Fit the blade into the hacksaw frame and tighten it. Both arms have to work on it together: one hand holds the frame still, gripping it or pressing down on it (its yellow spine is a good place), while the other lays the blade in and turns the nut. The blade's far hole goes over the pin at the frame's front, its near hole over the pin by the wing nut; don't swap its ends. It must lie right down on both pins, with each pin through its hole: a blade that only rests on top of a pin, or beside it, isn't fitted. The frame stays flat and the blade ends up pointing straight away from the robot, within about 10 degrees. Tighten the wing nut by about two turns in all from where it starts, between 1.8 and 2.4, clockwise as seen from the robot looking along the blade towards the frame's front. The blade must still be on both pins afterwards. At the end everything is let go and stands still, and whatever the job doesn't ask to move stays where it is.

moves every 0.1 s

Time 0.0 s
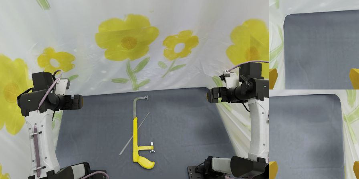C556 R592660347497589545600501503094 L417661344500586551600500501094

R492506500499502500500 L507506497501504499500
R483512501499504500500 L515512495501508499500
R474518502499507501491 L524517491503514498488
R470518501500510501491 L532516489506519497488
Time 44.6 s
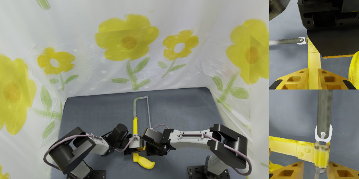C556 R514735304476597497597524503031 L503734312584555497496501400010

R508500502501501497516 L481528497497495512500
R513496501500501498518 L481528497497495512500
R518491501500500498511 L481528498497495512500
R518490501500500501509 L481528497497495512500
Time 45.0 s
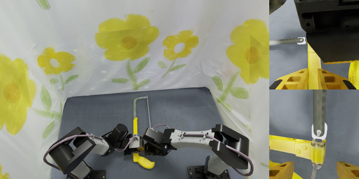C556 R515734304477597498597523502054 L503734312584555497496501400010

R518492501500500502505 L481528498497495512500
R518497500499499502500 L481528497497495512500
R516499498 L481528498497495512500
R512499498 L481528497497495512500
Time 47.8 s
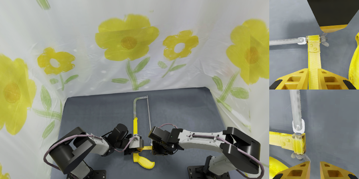C556 R521732304475597498597525503013 L503734312584554497496501400010

R494487501499500503518 L480528497497495512500
R487483501500500505514 L481528497497495512500
R482485501500500505509 L481528497497495512500
R478485502500500505500 L481528497497495512500
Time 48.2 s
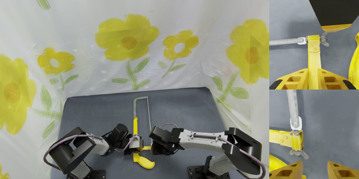C556 R522731304476597498597524502030 L503734312584554497496501400010

R477488502500500505500 L481528497497495512500
R479491500500499504500 L481528497497495512500
R483494500 L481528497497495512500
R485494500 L481528497497495512500
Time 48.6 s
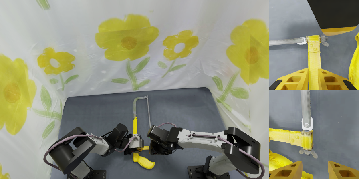C556 R519730304475597498597525502031 L503734312584554497496501400010

R486494501 L480528497497495512500
R487494500 L480528497497495512500
R487494500 L481528497497495512500
R487494501 L481528497497495512500
R490496500 L481528497497495512500
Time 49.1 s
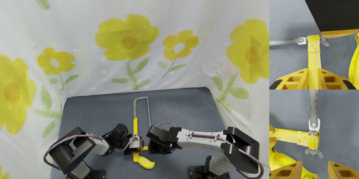C556 R517729305473596498596527502031 L503734312584554497496501400010

R494498500 L481528497497495512500
R496499499 L481528497497495512500
R497499500 L481528497497495512500
R497499500 L480528497497495512500
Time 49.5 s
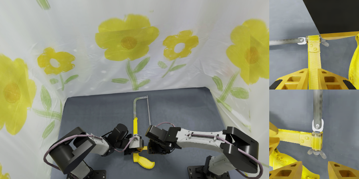C556 R517729305473596498596527502031 L503734312584554497496501400010

R498499499 L481528497497495512500
L481528497497495512500
L481528497497495512500
L480528497497495512500
L480528497497495512500
R498506500500500499500 L481528497497495512500
R497511500500500497500 L481528497497495512500
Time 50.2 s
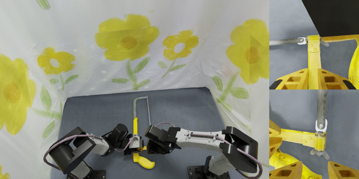C556 R515729304473596498596528502031 L503734312584554497496501400010

R497516500500500496500 L481528497497495512500
R498517500501501496500 L481528497497495512500
R498514501501501497500 L481528497497495512500
R500513501501501497500 L481528497497495512500
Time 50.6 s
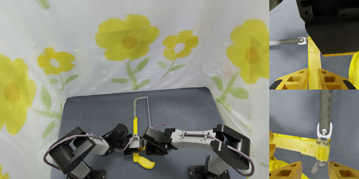C556 R514734304475597497597525502031 L503734312584554497496501400010

R501509501501500498495 L480528497497495512500
R502505501501500498495 L480528497497495512500
R503503501 L481528497497495512500
R503502501 L481528497497495512500
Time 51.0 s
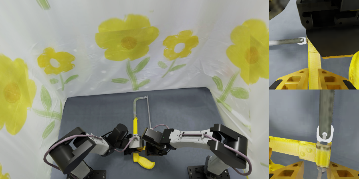C556 R514735304476597497597524502027 L503734312584554497496501400010

R503502501 L481528497497495512500
R503502501 L481528497497495512500
R505501501501500498517 L480528497497495512500
R508501502501500497517 L480528497497495512500
R513496502501500498518 L481528497497495512500
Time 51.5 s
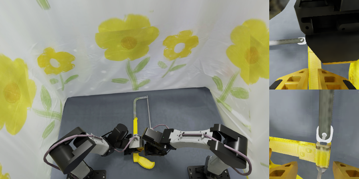C556 R514735304476597497597524502045 L503734312584554497496501400010

R517492502501500498510 L481528497497495512500
R518490502501500500509 L481528497497495512500
R517491502501500502505 L480528497497495512500
R519496502501500502500 L480528497497495512500
